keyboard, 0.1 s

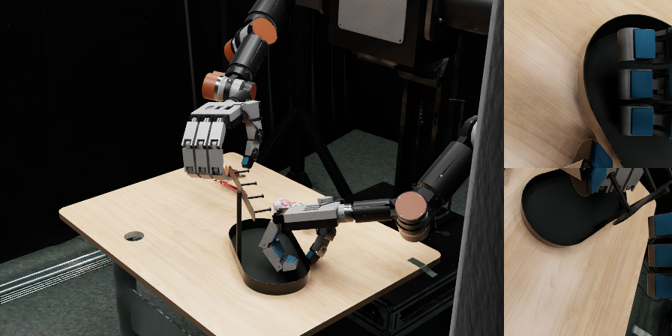R -43 729 1572, 11 97 -23, 79 5 60, 63, tips -101 -57 141, -116 -136 144, -89 -152 141, -60 -166 137. L 109 903 1432, 3 96 -28, -95 -6 -31, 15, tips -99 71 132, -89 99 125, -61 111 120, -34 123 112. Camera 917, 0 42 91, 100 0 0

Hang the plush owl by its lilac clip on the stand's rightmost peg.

R> a1 r9 w3 z6 index -1 -1 0 middle -1 -1 0 ring -1 -1 0 L> d2 r5 w1 z12 index -2 3 2 middle -2 3 2 ring -1 3 2
